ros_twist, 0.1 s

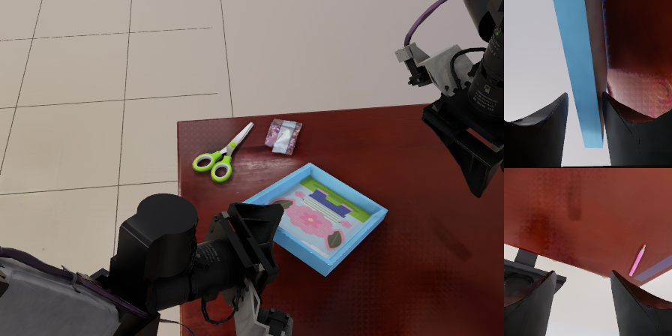R 275 -298 137, -1 0 -100, 50 -86 -1, 54. L 260 -32 88, 36 -87 -32, -12 30 -95, 33. Camera -85 27 653, 61 -6 -79, -10 -100 0

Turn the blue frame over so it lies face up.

right_twist: {linear: {x: -0.001, y: -0.006, z: 0.000}, angular: {x: 0.00, y: 0.00, z: 0.00}}
right_gripper: {position: 0.054}
left_twist: {linear: {x: -0.004, y: 0.009, z: -0.062}, angular: {x: 0.02, y: 0.03, z: 0.00}}
left_gripper: {position: 0.034}
